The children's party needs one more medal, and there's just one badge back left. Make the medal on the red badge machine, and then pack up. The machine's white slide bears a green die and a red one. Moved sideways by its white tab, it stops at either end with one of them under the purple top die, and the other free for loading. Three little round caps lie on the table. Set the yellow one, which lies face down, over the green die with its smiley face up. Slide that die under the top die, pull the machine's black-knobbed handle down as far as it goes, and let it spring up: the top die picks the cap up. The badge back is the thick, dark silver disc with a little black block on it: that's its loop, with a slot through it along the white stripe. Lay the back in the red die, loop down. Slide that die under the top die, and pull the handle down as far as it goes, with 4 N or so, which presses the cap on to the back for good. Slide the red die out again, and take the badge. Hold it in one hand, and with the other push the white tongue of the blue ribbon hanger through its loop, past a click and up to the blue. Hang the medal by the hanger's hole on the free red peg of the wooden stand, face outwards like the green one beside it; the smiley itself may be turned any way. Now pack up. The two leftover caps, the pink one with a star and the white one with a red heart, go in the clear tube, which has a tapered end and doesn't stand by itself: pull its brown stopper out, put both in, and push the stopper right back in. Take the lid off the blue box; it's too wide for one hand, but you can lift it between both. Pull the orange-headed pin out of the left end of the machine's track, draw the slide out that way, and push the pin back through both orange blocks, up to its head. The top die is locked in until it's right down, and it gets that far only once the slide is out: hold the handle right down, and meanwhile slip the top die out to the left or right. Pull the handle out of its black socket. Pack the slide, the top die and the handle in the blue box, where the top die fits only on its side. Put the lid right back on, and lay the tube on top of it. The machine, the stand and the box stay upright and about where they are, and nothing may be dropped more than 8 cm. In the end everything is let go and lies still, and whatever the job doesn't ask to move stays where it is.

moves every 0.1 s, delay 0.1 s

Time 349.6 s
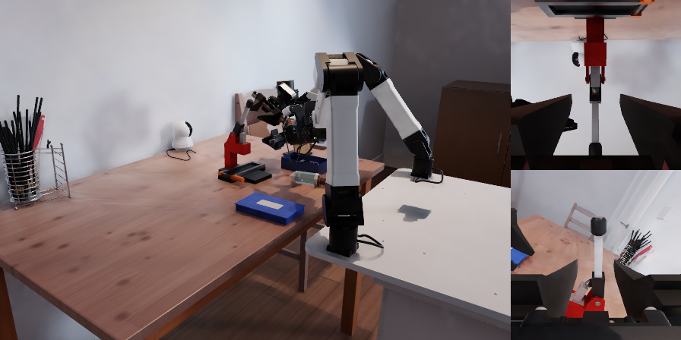C519 R498572600435500424566549443044 L510588579427528563435500424047

R494500494
R494500493
R495500495500500501500
R497499497
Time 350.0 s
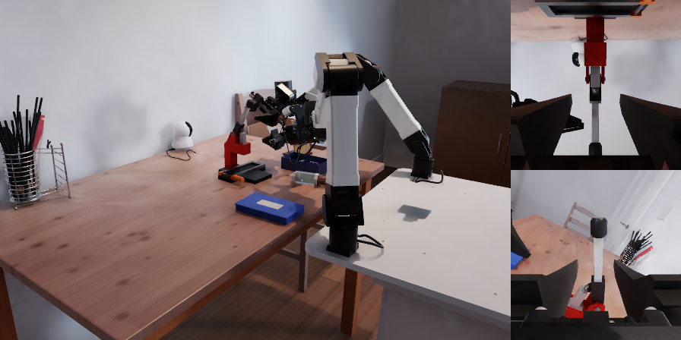C519 R496572598435500424566549443044 L510588579427528563435500424047

hold
hold
hold
R496499495
R493499491
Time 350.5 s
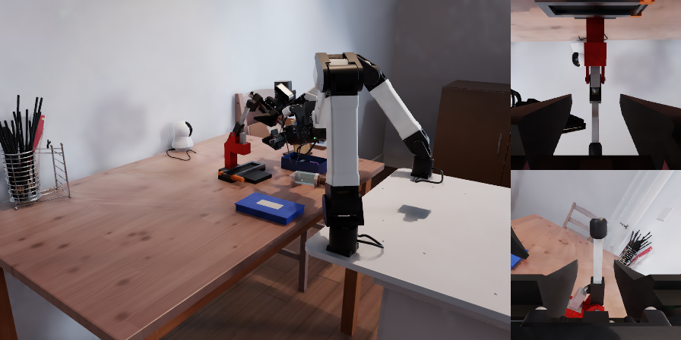C519 R495572597435500424566550443044 L510588579427528563435500424047

R492500490
R495500494
R496501497
R495500496
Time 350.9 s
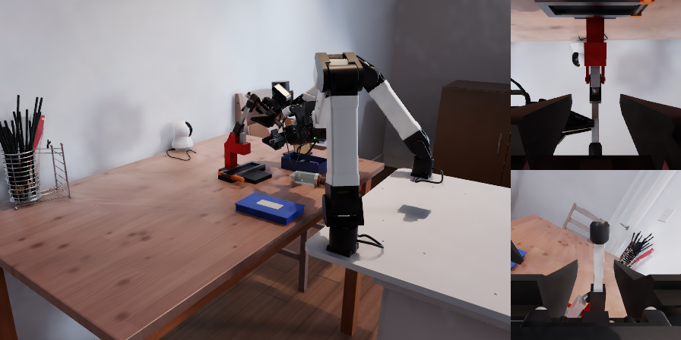C519 R493571594435500424566550444044 L510588579427528563435500424047

R495501494
R495501493
R495501494
R496500497500500499460
